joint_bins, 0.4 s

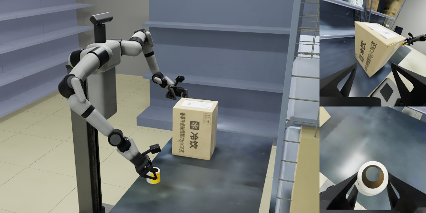R joints -15 75 -49 -98 49 3 -11, 401 -322 124, 55 34 -76, 53 -85 0, 57. L joints 0 103 -52 -105 81 -47 -46, 320 353 253, 69 -67 -28, -62 -75 25, 89. Camera 923 -1650 967, -33 88 -34, 94 35 0

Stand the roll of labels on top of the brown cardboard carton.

127 127 127 127 128 129 129 124 128 128 128 128 128 128 128 255
